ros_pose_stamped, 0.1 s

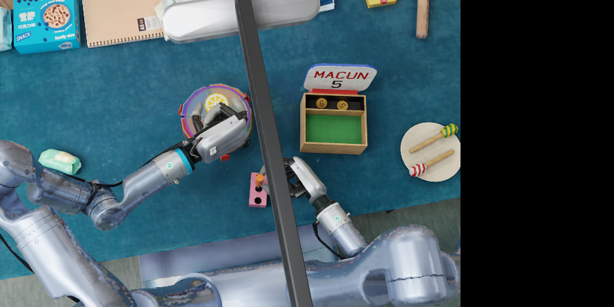R 251 -67 103, 7 100 -1, 100 -7 3, 15, tips -8 105 112, -23 116 143, -29 85 92, -45 83 82, -60 78 70. L 379 11 273, 86 -1 -51, -1 -100 1, 59, tips -1 85 127, 15 133 146, 19 66 66, 34 65 59, 50 71 53. Camera -5 43 1221, 28 -4 -96, -15 -99 0
right_pose: {position: {x: 0.2513, y: -0.0673, z: 0.1026}, orientation: {x: -0.511, y: -0.492, z: -0.521, w: 0.475}}
right_gripper: {position: 0.0145}
right_thumb: {thumb_x: -0.0083, thumb_y: 0.1046, thumb_z: 0.1119}
right_index: {index_x: -0.0228, index_y: 0.1157, index_z: 0.1432}
right_middle: {middle_x: -0.0295, middle_y: 0.0848, middle_z: 0.0920}
right_ring: {ring_x: -0.0450, ring_y: 0.0828, ring_z: 0.0821}
right_little: {little_x: -0.0600, little_y: 0.0779, little_z: 0.0703}
left_pose: {position: {x: 0.3794, y: 0.0114, z: 0.2734}, orientation: {x: 0.868, y: -0.004, z: 0.496, w: 0.005}}
left_gripper: {position: 0.0589}
left_thumb: {thumb_x: -0.0007, thumb_y: 0.0849, thumb_z: 0.1266}
left_index: {index_x: 0.0146, index_y: 0.1332, index_z: 0.1463}
left_middle: {middle_x: 0.0187, middle_y: 0.0655, middle_z: 0.0663}
left_ring: {ring_x: 0.0338, ring_y: 0.0655, ring_z: 0.0591}
left_little: {little_x: 0.0499, little_y: 0.0712, little_z: 0.0532}

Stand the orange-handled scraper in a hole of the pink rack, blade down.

right_pose: {position: {x: 0.2483, y: -0.0695, z: 0.1015}, orientation: {x: -0.504, y: -0.502, z: -0.529, w: 0.464}}
right_gripper: {position: 0.0000}
left_pose: {position: {x: 0.3794, y: 0.0115, z: 0.2733}, orientation: {x: 0.868, y: -0.003, z: 0.496, w: 0.005}}
left_gripper: {position: 0.0649}
left_thumb: {thumb_x: -0.0008, thumb_y: 0.0857, thumb_z: 0.1258}
left_index: {index_x: 0.0146, index_y: 0.1330, index_z: 0.1463}
